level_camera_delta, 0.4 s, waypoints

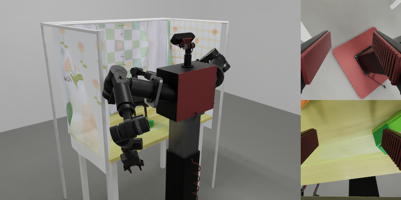R -72 821 1855, 15 94 -32, 91 0 42, 80. L -91 965 1386, 12 82 57, 97 -23 12, 54. Camera 895, 0 34 94, 100 0 0

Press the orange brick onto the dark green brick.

R444506502507562502502 L572425567533516494502
